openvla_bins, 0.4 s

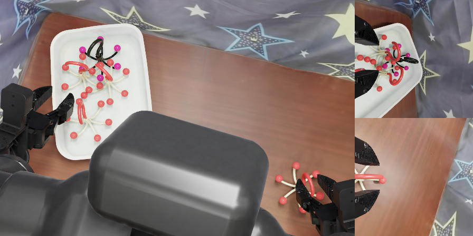R 315 155 1042, -15 -45 88, 97 -22 5, 41. L -273 -50 1013, 25 -54 80, 94 33 -8, 42. Camera 1179, 0 -22 -98

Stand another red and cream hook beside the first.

128 128 120 128 128 128 102 128 128 128 128 128 128 102
